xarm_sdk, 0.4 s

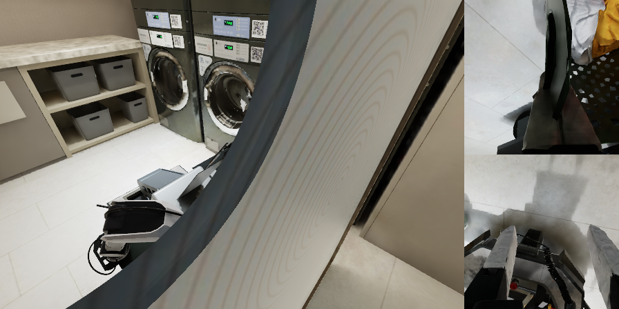R 274 -92 457, 24 23 -94, 16 -97 -19, 60. L -70 577 332, 8 -4 -100, 79 -61 9, 3. Camera 537 -355 1182, -56 59 -59, 72 69 0
right.set_servo_cartesian([274.1, -91.9, 457.0, -168.4, -15.7, 6.3])
right.set_gripper_position(502)
left.set_servo_cartesian([-69.9, 577.4, 331.7, 175.1, -0.9, 52.4])
left.set_gripper_position(28)

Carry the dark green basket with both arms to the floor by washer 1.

right.set_servo_cartesian([271.3, -103.9, 458.6, -168.3, -15.2, 5.3])
right.set_gripper_position(506)
left.set_servo_cartesian([-85.4, 580.5, 329.0, 174.4, 0.5, 54.1])
left.set_gripper_position(0)
